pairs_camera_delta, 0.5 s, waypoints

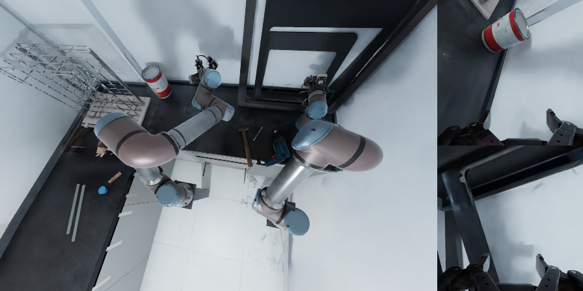R 597 -404 836, 35 -78 52, -90 -43 -3, 76. L -127 -462 870, -34 -51 79, -17 -79 -58, 87. Camera 954, -9 -31 -94

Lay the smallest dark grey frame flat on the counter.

R: position x=+60 y=+22 z=-9 rotation rx=-7.1 ry=+16.8 rz=-5.2 grip=+1 | L: position x=+0 y=+0 z=+0
